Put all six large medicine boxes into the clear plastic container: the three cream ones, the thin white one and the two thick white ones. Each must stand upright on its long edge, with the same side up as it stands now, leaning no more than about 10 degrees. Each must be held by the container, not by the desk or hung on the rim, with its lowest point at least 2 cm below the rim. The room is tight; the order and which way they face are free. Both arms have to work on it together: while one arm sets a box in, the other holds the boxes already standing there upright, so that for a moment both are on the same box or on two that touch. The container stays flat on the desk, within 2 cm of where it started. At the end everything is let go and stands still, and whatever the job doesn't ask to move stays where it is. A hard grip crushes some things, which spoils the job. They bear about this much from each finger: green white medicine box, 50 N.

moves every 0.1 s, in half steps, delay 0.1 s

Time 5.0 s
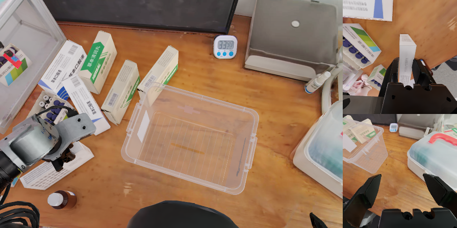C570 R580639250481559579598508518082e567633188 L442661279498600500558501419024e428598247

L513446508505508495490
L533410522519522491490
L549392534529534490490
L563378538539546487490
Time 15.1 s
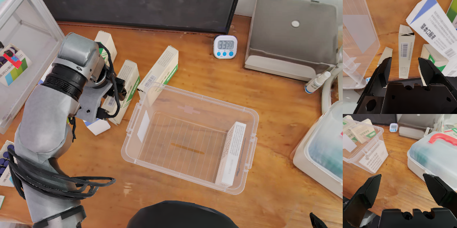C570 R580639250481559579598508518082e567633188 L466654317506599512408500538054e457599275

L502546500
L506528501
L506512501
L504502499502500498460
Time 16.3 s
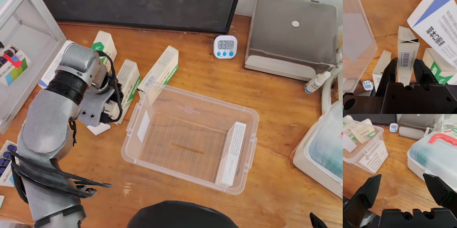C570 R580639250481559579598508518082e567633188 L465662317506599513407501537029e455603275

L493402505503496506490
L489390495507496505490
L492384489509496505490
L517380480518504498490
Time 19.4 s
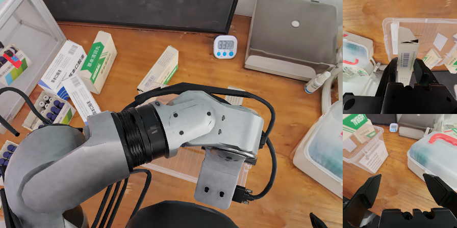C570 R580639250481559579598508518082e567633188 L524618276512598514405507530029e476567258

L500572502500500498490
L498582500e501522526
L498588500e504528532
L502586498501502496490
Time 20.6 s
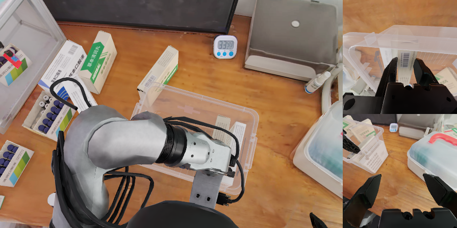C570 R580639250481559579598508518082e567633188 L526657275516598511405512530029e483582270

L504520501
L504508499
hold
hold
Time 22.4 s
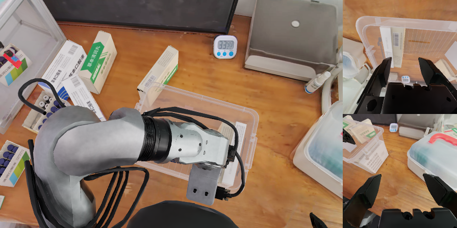C570 R580639250481559579598508518082e567633188 L522643278517597515405513527059e475576267

L378462552483466506509
L372482555483466508500
L362500556483460508500
L360508559485458508500
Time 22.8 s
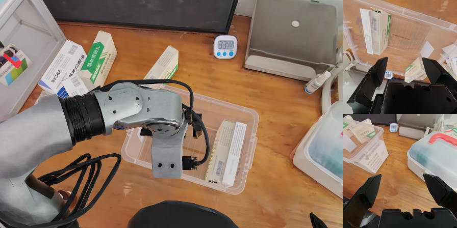C570 R580639250481559579598508518082e567633188 L501635288513599508401513504071e456578266

L358516555489456508500e429548485
L360522553491456507500e442548487
L365532550495456509500
L371538549497458508500
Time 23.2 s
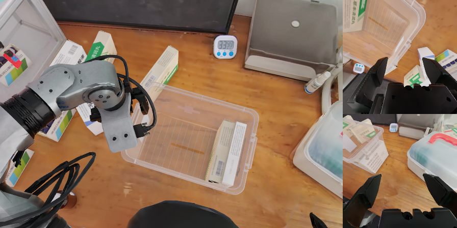C570 R580639250481559579598508518082e567633188 L476639297508600503404509474071e443586263

L376564540493458511500
L388580535493458509500
L423580526497470506500
L452570520501482506500
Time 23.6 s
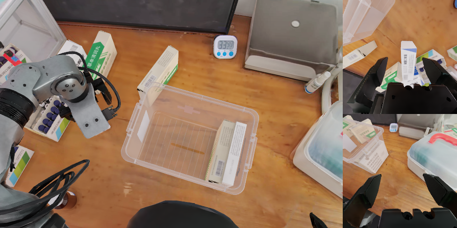C570 R580639250481559579598508518082e567633188 L455650303502600500414502450071e441592264

L479540511502492502500
L493516507e499516504
hold
L503498504
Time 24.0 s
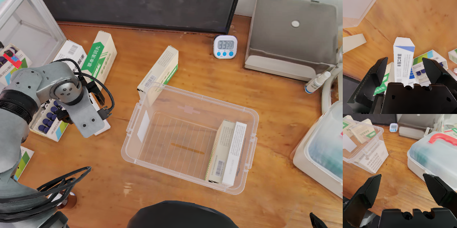C570 R580639250481559579598508518082e567633188 L451658304500600500417500445071e441595265

L504496503
hold
hold
L502520502
L502540502498502500500
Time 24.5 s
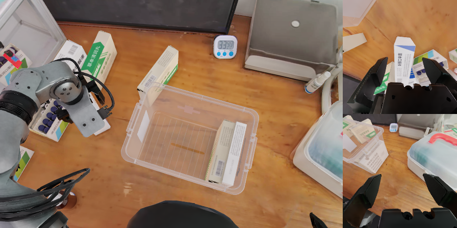C570 R580639250481559579598508518082e567633188 L451657305501600501417501445071e441596265

L500550502
L499546504
L496528503
L496514501
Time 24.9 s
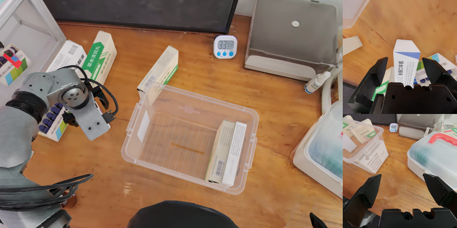C570 R580639250481559579598508518082e567633188 L452664305501600500416500446071e442599267

L494504501502500502460
L496504499500500502460
L496502497500500500460
L497502496498500500460
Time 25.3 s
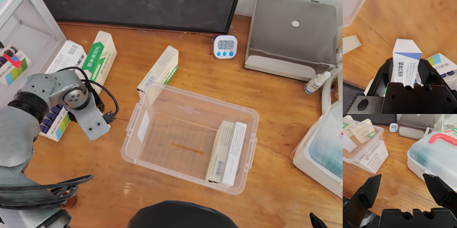C570 R580639250481559579598508518082e567633188 L451666305500600501416501446045e443600268

L497502496498500500460
L498502498498500502460
L499472494
L499442490498498500490
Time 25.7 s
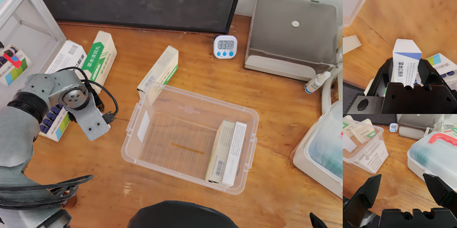C570 R580639250481559579598508518082e567633188 L451666305500600501416500446045e442599267

L503408492
L507396495
L515380494503504496490
L524370495509508493490e484474474
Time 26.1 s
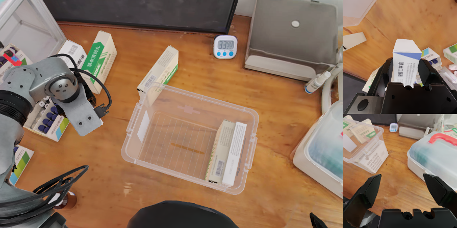C570 R580639250481559579598508518082e567633188 L450650304499600501417499445045e440594263

L561376490514524482490e489478475
L599386489519540473490
L634402478518552471490
L643420467515556476490
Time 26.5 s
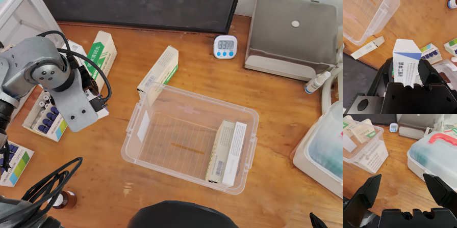C570 R580639250481559579598508518082e567633188 L459630302508599508410511457045e438589260

L649444450504558485490
L647460440499558492490
L646474428492558499490
L643480421490556503490
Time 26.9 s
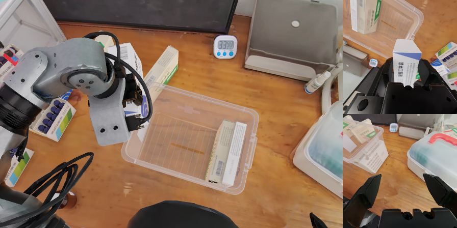C570 R580639250481559579598508518082e567633188 L484622295516599505402517490045e445584263

L634482418489552508490
L626484417491548507490
L598486431493536505490
L576486448494526501490
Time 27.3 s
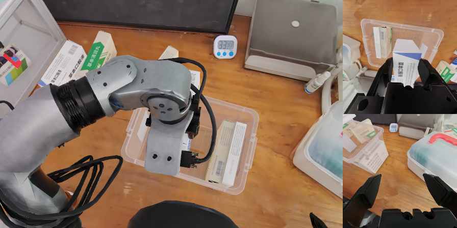C570 R580639250481559579598508518082e567633188 L506621281508599495403509522045e460579268

L541486472498512498490e535480491
L522488487499504496490e517484490
L506490497
L506496499
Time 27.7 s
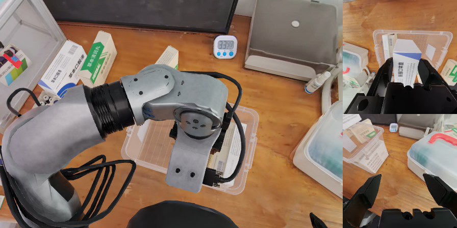C570 R580639250481559579598508518082e567633188 L513620277506600493405508529045e468576268

L506494497
L506494499
L504494499
L504494499
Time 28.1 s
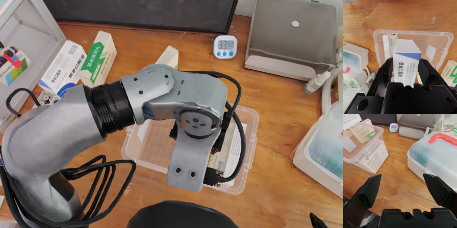C570 R580639250481559579598508518082e567633188 L513620276507599492405509528045e468576268

L502496498
hold
hold
hold
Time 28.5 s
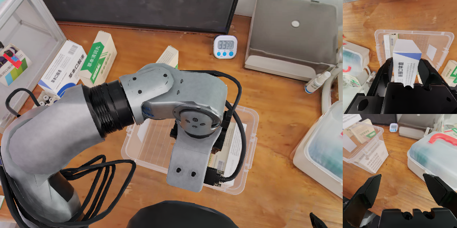C570 R580639250481559579598508518082e567633188 L514620276508599493405510528045e467576268

hold
L504524499
L506546499502502498490
L502572502
L499584504502500500490
L499590506500500498490
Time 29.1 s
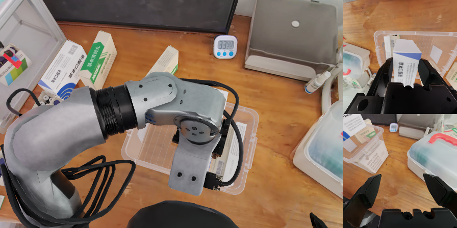C570 R580639250481559579598508518082e567633188 L515625275510599492405512530045e467577269

L499590506499500496490
L501590506
L503588506501500496490
L503586504501500496490
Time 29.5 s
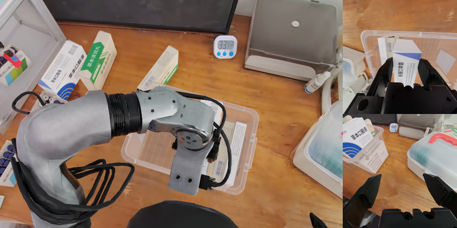C570 R580639250481559579598508518082e567633188 L516642276513599491405515529045e468584272

L503584504501500494490e501552522
L504576501e505552520
L506564501
L510544501506504499490
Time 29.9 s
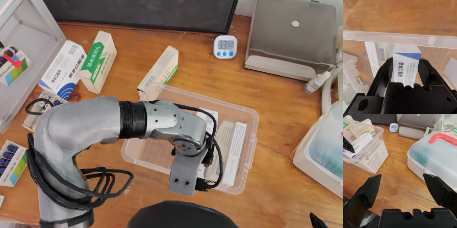C570 R580639250481559579598508518082e567633188 L516655276515598489405518527045e468591276

L508536501
L504524501
L502514502
L500506502
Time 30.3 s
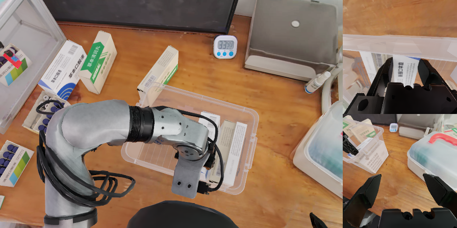C570 R580639250481559579598508518082e567633188 L517662276516598491406518529045e470595277

L498504500
L498504500
L498504500
L498504498
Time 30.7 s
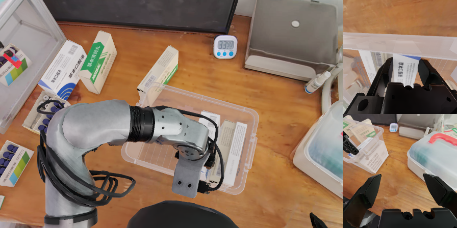C570 R580639250481559579598508518082e567633188 L518662276516598492406518529045e471595277

hold
hold
hold
hold
L496500501498500500514
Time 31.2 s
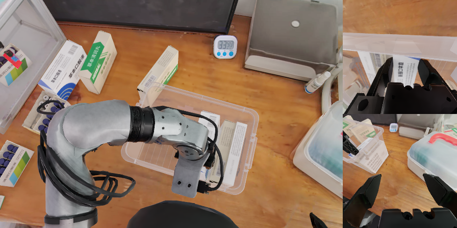C570 R580639250481559579598508518082e567633188 L517662276516598492406518529045e471595277

L494500501498500500508
L494500501498500500507
L496500503
hold
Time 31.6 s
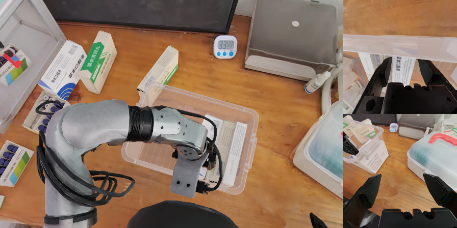C570 R580639250481559579598508518082e567633188 L517662276516598491406518530053e470595277

hold
hold
L493474505
L489446508
L485404512504500497500
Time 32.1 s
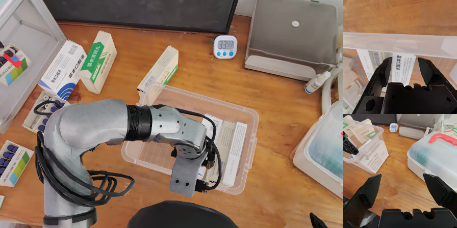C570 R580639250481559579598508518082e567633188 L516660277516598492406517529053e469594276

L485380508503502496500
L459394540515500494504e436470476
L436418565525498493500e426492475
L418448598539496491500
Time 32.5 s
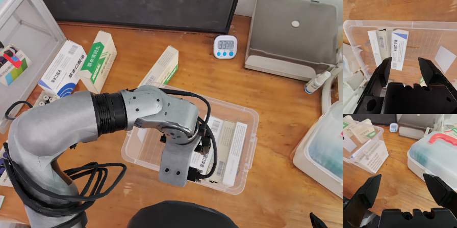C570 R580639250481559579598508518082e567633188 L510642283518598498406518528055e461587273

L411466606546498494500
L408482611546496496500
L404492613544494496500
L402502614542494498500
